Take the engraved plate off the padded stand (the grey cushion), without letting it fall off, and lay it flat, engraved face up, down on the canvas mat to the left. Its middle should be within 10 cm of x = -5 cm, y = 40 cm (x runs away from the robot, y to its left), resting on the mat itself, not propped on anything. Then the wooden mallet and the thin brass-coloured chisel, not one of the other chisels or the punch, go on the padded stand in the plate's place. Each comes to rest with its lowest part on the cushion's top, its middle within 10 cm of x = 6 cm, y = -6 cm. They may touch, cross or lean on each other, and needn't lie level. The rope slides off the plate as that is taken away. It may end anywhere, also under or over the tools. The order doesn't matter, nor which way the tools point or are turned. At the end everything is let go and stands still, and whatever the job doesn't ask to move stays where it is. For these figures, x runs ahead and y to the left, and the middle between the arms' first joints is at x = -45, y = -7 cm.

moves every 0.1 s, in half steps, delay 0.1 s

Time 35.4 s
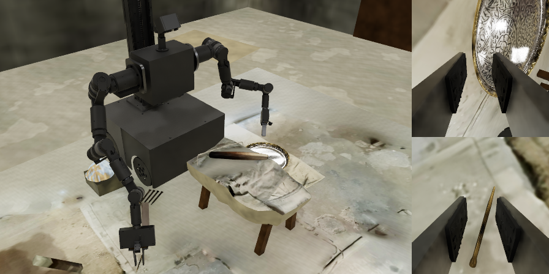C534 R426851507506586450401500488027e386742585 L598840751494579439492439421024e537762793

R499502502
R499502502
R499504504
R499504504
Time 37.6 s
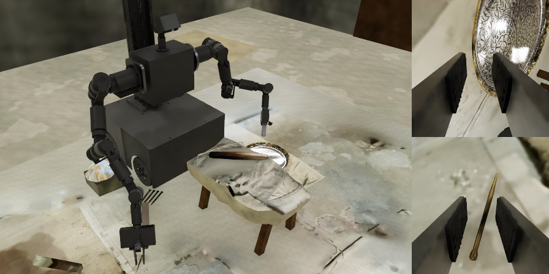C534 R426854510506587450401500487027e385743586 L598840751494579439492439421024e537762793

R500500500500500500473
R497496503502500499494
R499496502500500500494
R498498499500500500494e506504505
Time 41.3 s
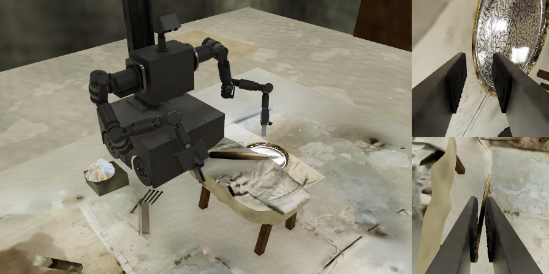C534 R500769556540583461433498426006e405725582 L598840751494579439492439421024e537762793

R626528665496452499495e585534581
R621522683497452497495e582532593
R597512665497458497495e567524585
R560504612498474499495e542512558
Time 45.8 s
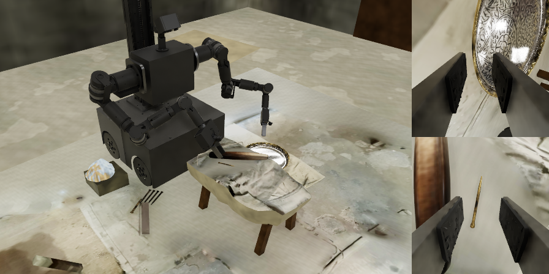C534 R520765601555581477469494405034e421734599 L598840751494579439492439421024e537762793

R486482502e502506506
R494492502
hold
hold
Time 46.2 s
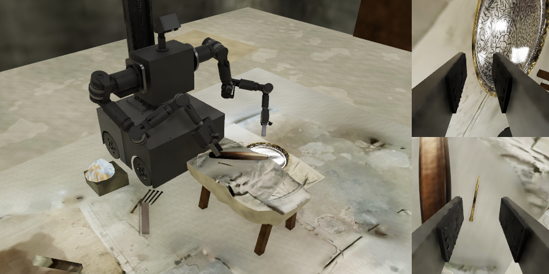C534 R518763601554581477469494405034e420734599 L598840751494579439492439421024e537762793

hold
hold
hold
hold
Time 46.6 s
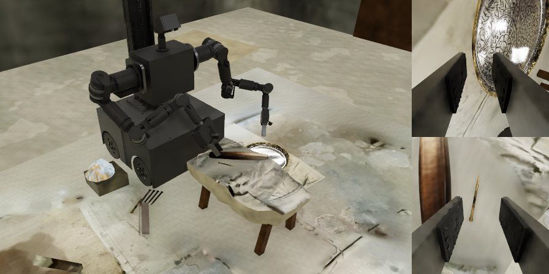C534 R518763601554581477469494405034e420734599 L598840751494579439492439421024e537762793

hold
hold
hold
hold
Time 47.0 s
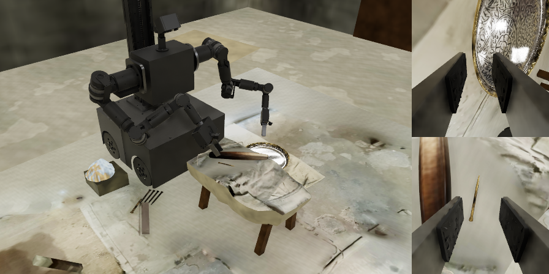C534 R518763601554581477469494405034e420734599 L598840751494579439492439421024e537762793

hold
hold
hold
hold
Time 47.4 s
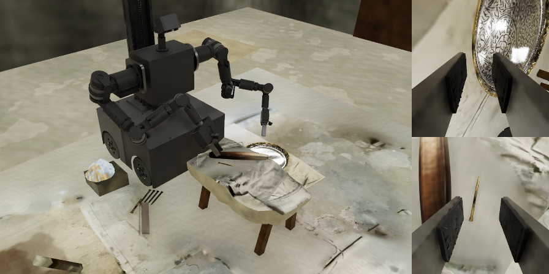C534 R518763601554581477469494405034e420734599 L598840751494579439492439421024e537762793

done
